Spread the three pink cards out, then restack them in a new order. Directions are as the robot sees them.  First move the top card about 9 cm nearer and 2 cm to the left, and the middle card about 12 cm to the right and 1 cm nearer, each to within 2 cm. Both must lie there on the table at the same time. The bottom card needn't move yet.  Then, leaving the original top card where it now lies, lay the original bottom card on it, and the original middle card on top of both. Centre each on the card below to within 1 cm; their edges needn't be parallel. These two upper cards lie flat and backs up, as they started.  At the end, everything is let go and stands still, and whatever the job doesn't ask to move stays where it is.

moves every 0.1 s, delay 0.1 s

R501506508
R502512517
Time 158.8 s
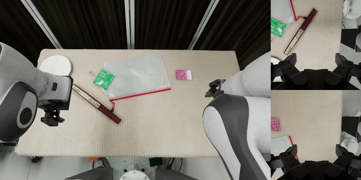C568 R561637285498600503498503400085e559555165 L436641286503600499499499400085e433555168

R504524533
R505535545
R507545558497501500500
R508551566496501500500
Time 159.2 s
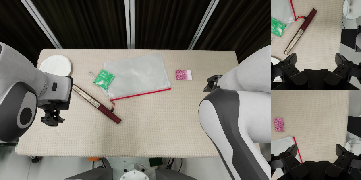C568 R561644294498600505498505400085e559552176 L436641286503600499499499400085e433555168

R509554572496501500500
R510555575496501500500
R510555576496500500500
R510555576497500500500
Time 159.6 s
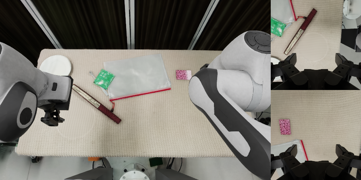C568 R563658313499600503497503400085e560548201 L436641286503600499499499400085e433555168

R510556575
R510558574498500500500
R510561571
R509564569
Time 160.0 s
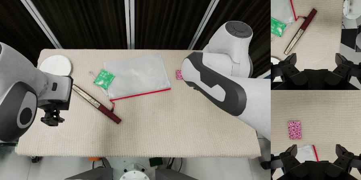C568 R565673332500600502496502400085e560552227 L436641286503600499499499400085e433555168

R508569564498500500500
R508573560
R507567548
R506559538
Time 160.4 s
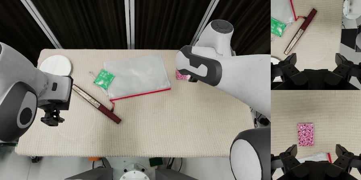C568 R566691348500600501496501400085e560562248 L436641286503600499499499400085e433555168

R504545527
R503532521
R502521516
R502515512
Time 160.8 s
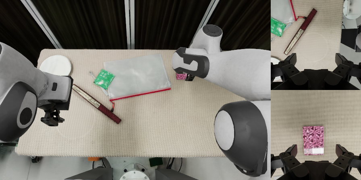C568 R567703353501600500496500400085e561570258 L436641286503600499499499400085e433555168

R502510509
R502507506
R501505505
R501505504
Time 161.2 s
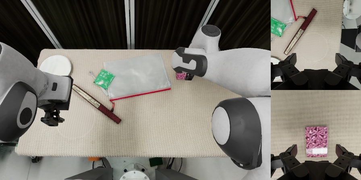C568 R567704355501600500496500400085e561572260 L436641286503600499499499400085e433555168

R501505503
R501505503
R501505502
R501504502
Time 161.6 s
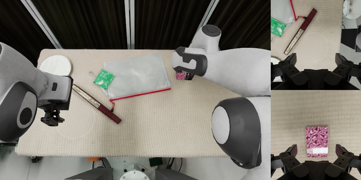C568 R567705355500600500496500400085e561573260 L436641286503600499499499400085e433555168

R500502501
hold
hold
hold
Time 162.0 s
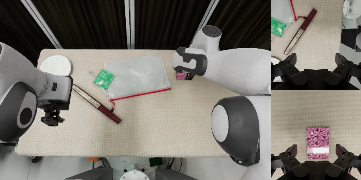C568 R567706356500600501496501400085e561573261 L436641286503600499499499400085e433555168

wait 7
R500502498
R500505497
R500508497
R500511496
R500514496499499500500
R500515496
R500515497
R500515498
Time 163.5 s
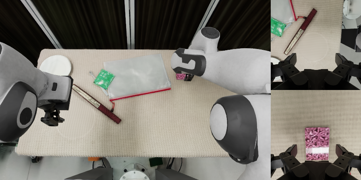C568 R567709355500600500497500400085e561575262 L436641286503600499499499400085e433555168

R500513499
R500512499
R501510500
R501508500
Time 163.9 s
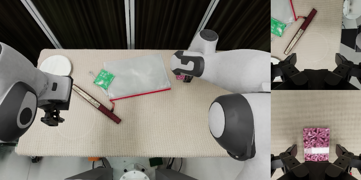C568 R567712354500600499497499400085e561576263 L436641286503600499499499400085e433555168

R501507500
R501506501
R501506501
R501506501
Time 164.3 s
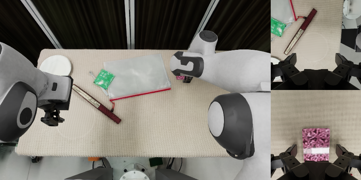C568 R567713354500600499497499400085e561576263 L436641286503600499499499400085e433555168

R501507501
R501507501
R501507501
R500507501
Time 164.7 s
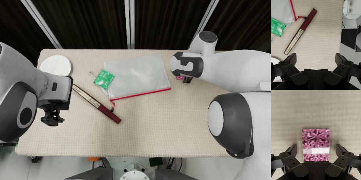C568 R567713354500600499497499400085e561577264 L436641286503600499499499400085e433555168

R500507501
R500507501
R501506501
R501505502
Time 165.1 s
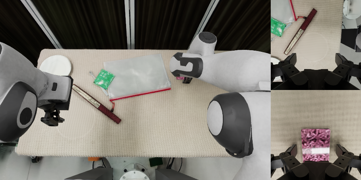C568 R567714354500600499497499400085e561577264 L436641286503600499499499400085e433555168

R501504502
R501504502
R501504502
R501504502
R501504502
R501504502
R501501501
R501498501
R501495501
R501492501
R501491501
R501490500
R500490499
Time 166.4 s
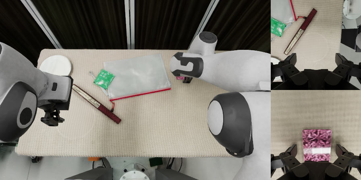C568 R567714355500600500497500400085e561577264 L436641286503600499499499400085e433555168

R500490497
R499491497
R499491496
R499491496
R499491496
R499492496
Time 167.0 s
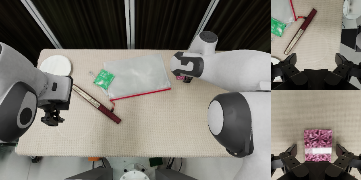C568 R567713355500600501497501400085e562577264 L436641286503600499499499400085e433555168

R499493495
R499495495
R499498495
R500500495
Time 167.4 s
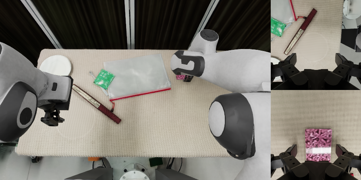C568 R567711355499600500497500400085e561576263 L436641286503600499499499400085e433555168

R500502496
R500502497
hold
hold
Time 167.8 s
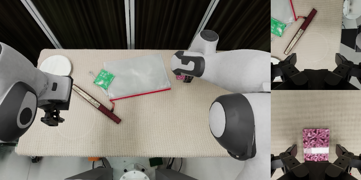C568 R567712354499600499497499400085e561576263 L436641286503600499499499400085e433555168

hold
hold
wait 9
R500500501501500499466
R500500500501499499466
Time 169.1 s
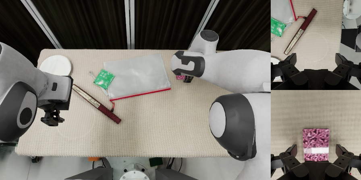C568 R567711354499600500497500400082e561576263 L436641286503600499499499400085e433555168

R500500500500500499468
R501500499500500499477
R502500500500500499486
R502500500500500499495
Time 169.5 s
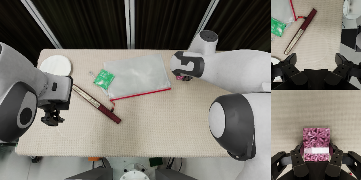C568 R567711355500600500497500400054e561576263 L436641286503600499499499400085e433555168

R502501499
hold
hold
R500497500500500500488
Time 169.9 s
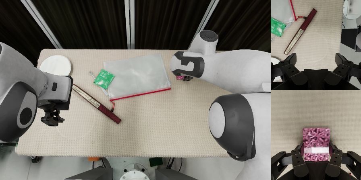C568 R567711354500600500498500400054e561575263 L436641286503600499499499400085e433555168

R500493500
R499486496
R499480493
R495481478
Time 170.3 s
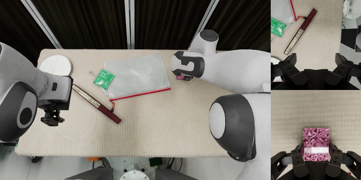C568 R567710354500600501498501400054e561574261 L436641286503600499499499400085e433555168

R492484464
R492489466
R491493462
R491495462
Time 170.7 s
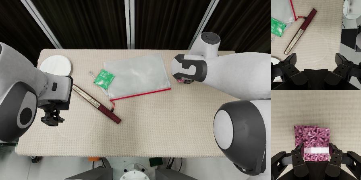C568 R565707346500600500499500400054e560569257 L436641286503600499499499400085e433555168

R491496463
R493495470
R494497476
R495499481
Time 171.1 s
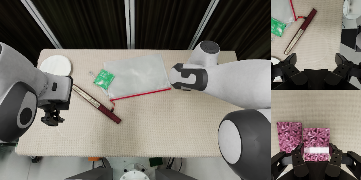C568 R564707336500600500499500400054e560565252 L436641286503600499499499400085e433555168

R495501484
R496501489
R497503494
R498504498
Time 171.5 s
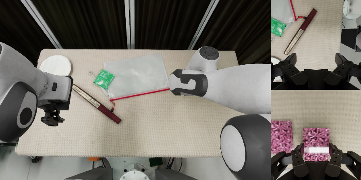C568 R563708332500600500499500400054e560564250 L436641286503600499499499400085e433555168

R498505500
R498506501
R498507503
R498508504
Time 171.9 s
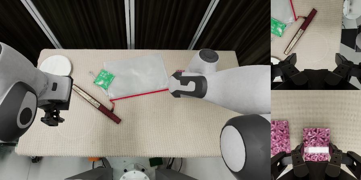C568 R563709331500600500499500400054e559564250 L436641286503600499499499400085e433555168

R498508505
R498507505
R498507505
R498506506
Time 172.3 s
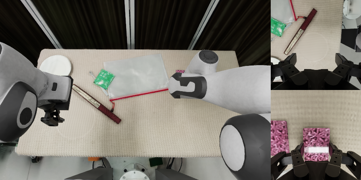C568 R563710330500600500499500400054e559564251 L436641286503600499499499400085e433555168

R498505506
R498505506
R498504506
R499503506
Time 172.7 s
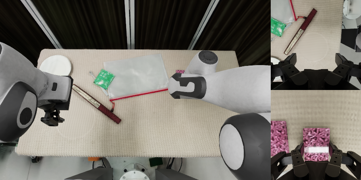C568 R563711330500600500498500400054e559565251 L436641286503600499499499400085e433555168

R499502506
R499501505
R500500503
hold
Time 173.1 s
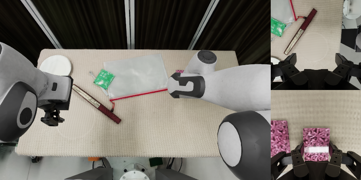C568 R562712332500600501498501400054e559565252 L436641286503600499499499400085e433555168

hold
hold
R501499498
R501499498
R501499498
R501499498
R501499498
R501499498
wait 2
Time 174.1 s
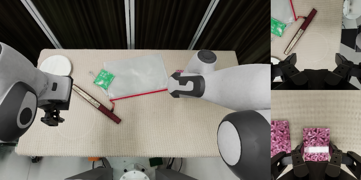C568 R563712332500600501497501400054e559565253 L436641286503600499499499400085e433555168

hold
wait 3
R500499500500500500531
R500498500500500500531
R500498500500500500531
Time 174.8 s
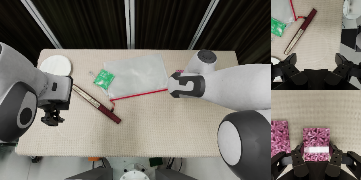C568 R562712332500600500498500400063e560565252 L436641286503600499499499400085e433555168

R500497500500500500522
R500492500500500500514
R500487500500500500506
R502483507
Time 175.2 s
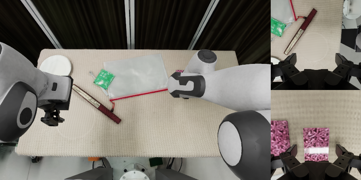C568 R562711332500600500498500400085e560565252 L436641286503600499499499400085e433555168

R503479514
R507484528
R509490540
R510497544
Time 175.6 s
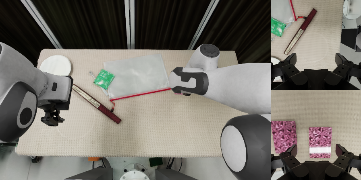C568 R563705337500600500497500400085e560564251 L436641286503600499499499400085e433555168

R510505545
R509511542
R508515537
R506515530
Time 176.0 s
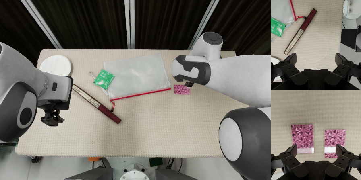C568 R566703347500600501496501400085e561567255 L436641286503600499499499400085e433555168

R504517524
R502518519
R502519515
R501517512
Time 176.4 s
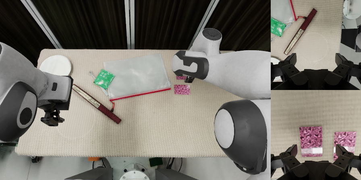C568 R567706352500600500495500400085e561571259 L436641286503600499499499400085e433555168

R501517510
R501517509
R500515508
R500515508
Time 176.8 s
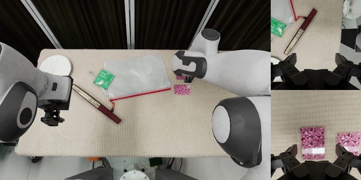C568 R567708352500600499495499400085e561573261 L436641286503600499499499400085e433555168

R500514508
R500512508
R500511508
R500509508
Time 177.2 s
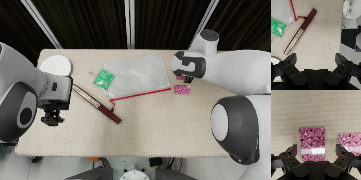C568 R567710352500600499495499400085e561574261 L436641286503600499499499400085e433555168

R500509508
R500508507
R500508507
R500508507
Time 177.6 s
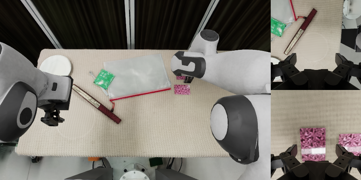C568 R567710353500600499496499400085e561575262 L436641286503600499499499400085e433555168

R500506506
R500504504
R500501502
hold
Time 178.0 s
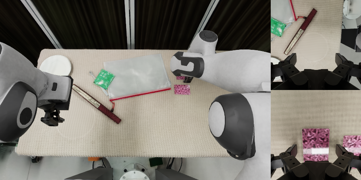C568 R567712354500600500498500400085e561576263 L436641286503600499499499400085e433555168

R499498499
R499498499
R499498498
R499498498
R499498498
R499498498
R499498498
R500498498
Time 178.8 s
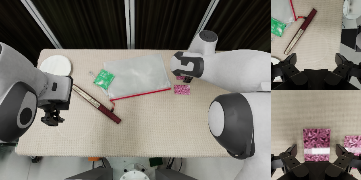C568 R567712355500600500498500400085e561576263 L436641286503600499499499400085e433555168

R500498498
R500498498
R500498498
R500498498
R500499498
R500499497
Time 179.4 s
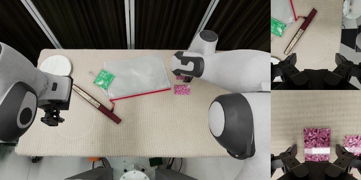C568 R567712355500600500497500400085e561576263 L436641286503600499499499400085e433555168

R500500497
R500500497
R499500498
hold
hold
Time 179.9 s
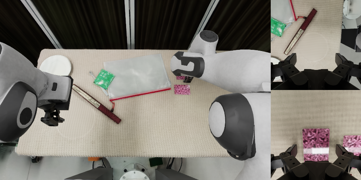C568 R567712354500600500498500400085e561576263 L436641286503600499499499400085e433555168

R500500500
hold
hold
hold
hold
hold
R500501500
hold
hold
hold
hold
hold
hold
hold
hold
hold
hold
hold
hold
hold
hold
hold
R500501501
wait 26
R499500500500500500466
R499500500500500500466
R499500500500500500469
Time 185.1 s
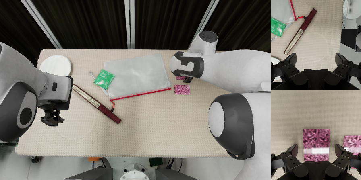C568 R567712354500600500498500400073e561576263 L436641286503600499499499400085e433555168

R500500500500500500478
R500500500500500500487
R500500499500500500495
hold
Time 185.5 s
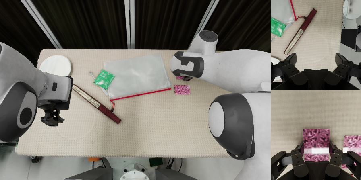C568 R567712355500600500498500400054e561576263 L436641286503600499499499400085e433555168

hold
hold
R500500499500500500531
R500500499500500500531
R500499499500500500530
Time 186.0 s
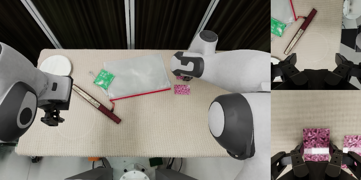C568 R567712355500600500498500400064e561576263 L436641286503600499499499400085e433555168

R500498499500500500521
R500498499500500500513
R500498499
R500498499
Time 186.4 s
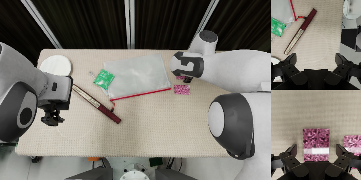C568 R567712355500600500498500400085e561576263 L436641286503600499499499400085e433555168

R500498499
R500498499
R500498499
R500498499
R500498499
R500498499
R500498499
R500498499
R500498499
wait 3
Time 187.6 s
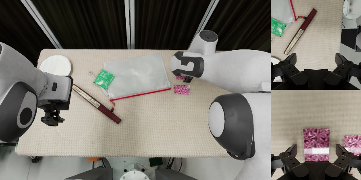C568 R567712355500600501498501400085e561576263 L436641286503600499499499400085e433555168

R500500498
hold
hold
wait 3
R500500500500500500466
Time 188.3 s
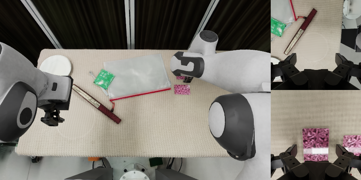C568 R567712354500600500498500400085e561576263 L436641286503600499499499400085e433555168

R500500500500500500466
R500500500500500500468
R500500500500500500477
R500500500500500500486
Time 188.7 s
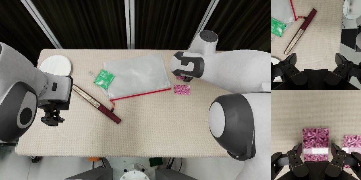C568 R567712354500600500498500400056e561576263 L436641286503600499499499400085e433555168

R500500500500500500495
hold
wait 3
R500496500500500500488
R500491500
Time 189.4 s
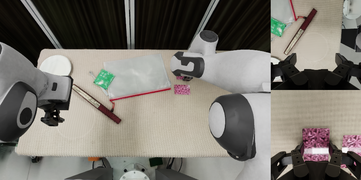C568 R567712354500600500498500400054e561575263 L436641286503600499499499400085e433555168

R505484500
R511479499
R525482497
R539487495
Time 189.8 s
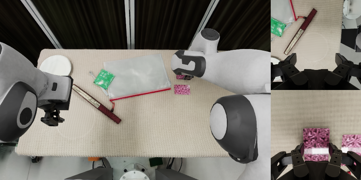C568 R569707355500600501497501400054e562574261 L436641286503600499499499400085e433555168

R542493493
R546498493
R546500493
R543500494
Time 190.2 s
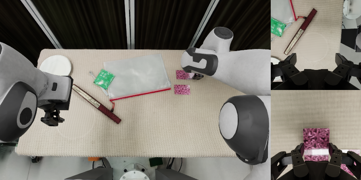C568 R582706353501600501497501400054e566573260 L436641286503600499499499400085e433555168

R533500496
R528501498
R522503500
R519504501
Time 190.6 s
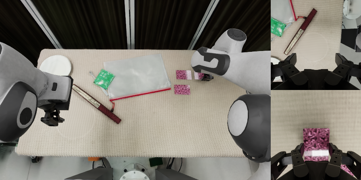C568 R592706352501600501497501400054e570573259 L436641286503600499499499400085e433555168

R515504502
R512508503
R509511504
R507513505
